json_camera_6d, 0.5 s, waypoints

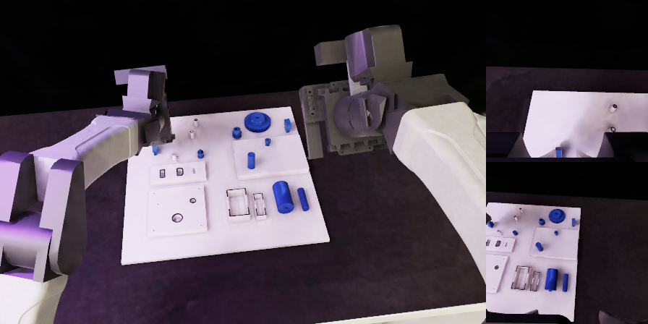R 142 -21 709, -15 -3 99, 98 -14 15, 73. L -182 -54 963, -10 -20 98, 99 -13 8, 24. Camera 731, -1 -68 -73
{"right": {"position": [0.142, -0.021, 0.709], "rotation": [-0.138, -0.989, -0.049, 0.979, -0.144, 0.148], "gripper": 0.073}, "left": {"position": [-0.182, -0.054, 0.963], "rotation": [-0.109, -0.973, -0.206, 0.989, -0.127, 0.077], "gripper": 0.024}}

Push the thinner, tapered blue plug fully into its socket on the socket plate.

{"right": {"position": [0.142, -0.021, 0.709], "rotation": [-0.138, -0.989, -0.048, 0.979, -0.144, 0.148], "gripper": 0.073}, "left": {"position": [-0.192, -0.039, 0.986], "rotation": [-0.109, -0.979, -0.173, 0.988, -0.126, 0.092], "gripper": 0.024}}
